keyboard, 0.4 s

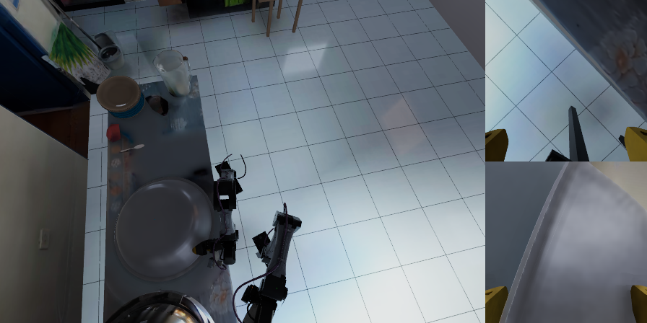R -220 1243 35, -94 28 -18, -25 -95 -18, 83. L 55 1077 -182, -21 91 -35, -86 0 51, 78. Camera 1302, 0 93 38, 100 0 0

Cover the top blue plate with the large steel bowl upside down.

R> d17 f2 s5 i1 q1 l8 z9
